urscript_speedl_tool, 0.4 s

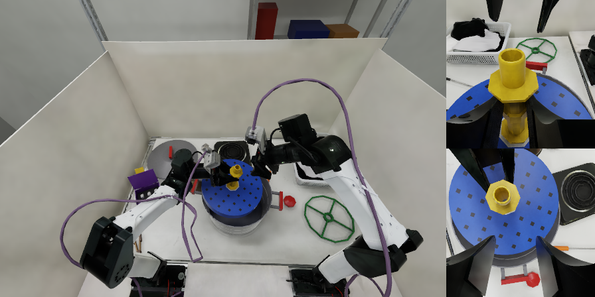R 96 505 357, -73 61 31, 31 -10 94, 50. L 33 571 363, 100 -1 1, 1 7 -100, 24. Camera 873, -2 76 65, 100 2 0

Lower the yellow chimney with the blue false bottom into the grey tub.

speedl(in_tool([0.010, -0.006, 0.002, 0.02, -0.02, -0.03]), a=5) # right
rq_move(107) # right
speedl(in_tool([-0.008, 0.006, 0.011, -0.05, -0.02, 0.03]), a=5) # left
rq_move(255) # left
